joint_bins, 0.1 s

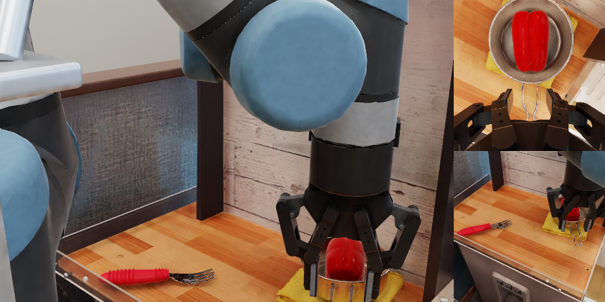R joints -218 -95 146 -140 -90 -67, 326 -85 54, -1 0 -100, 50 -87 0, 45. Camera -105 -339 354, 68 66 -31, 69 -72 0

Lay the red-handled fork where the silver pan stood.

132 117 129 139 129 144 135
